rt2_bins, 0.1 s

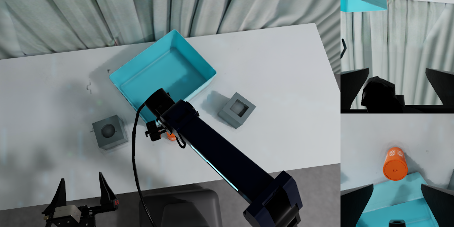R 393 28 121, 15 5 -99, -25 97 1, 78. L 246 269 260, 100 7 -6, -7 100 -6, 96. Camera 245 42 827, 26 -2 -96, -9 -100 0

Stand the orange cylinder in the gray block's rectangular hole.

0 128 128 127 128 128 128 51 128 128 128 128 128 128 1
